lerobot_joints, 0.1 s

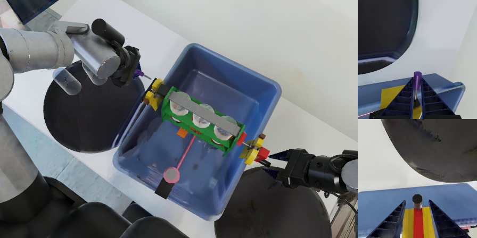R joints -69 -59 57 -68 -115 77 14, 427 -166 102, -9 50 -86, -100 -7 6, 45. L joints 26 151 3 -110 140 20 -20, 426 350 166, 34 2 -94, 93 16 34, 14. Camera 190 22 935, 23 16 -96, 57 -82 0
{"right_j1.pos": -68.6, "right_j2.pos": -59.2, "right_j3.pos": 56.6, "right_j4.pos": -67.6, "right_j5.pos": -115.1, "right_j6.pos": 77.1, "right_j7.pos": 14.1, "right_grip.pos": 44, "left_j1.pos": 26.2, "left_j2.pos": 150.8, "left_j3.pos": 3.3, "left_j4.pos": -109.7, "left_j5.pos": 139.7, "left_j6.pos": 20.5, "left_j7.pos": -20.0, "left_grip.pos": 13}

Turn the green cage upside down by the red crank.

{"right_j1.pos": -68.3, "right_j2.pos": -58.6, "right_j3.pos": 56.9, "right_j4.pos": -67.7, "right_j5.pos": -114.9, "right_j6.pos": 76.6, "right_j7.pos": 14.3, "right_grip.pos": 43, "left_j1.pos": 26.2, "left_j2.pos": 150.8, "left_j3.pos": 3.3, "left_j4.pos": -109.7, "left_j5.pos": 139.7, "left_j6.pos": 20.5, "left_j7.pos": -20.0, "left_grip.pos": 0}
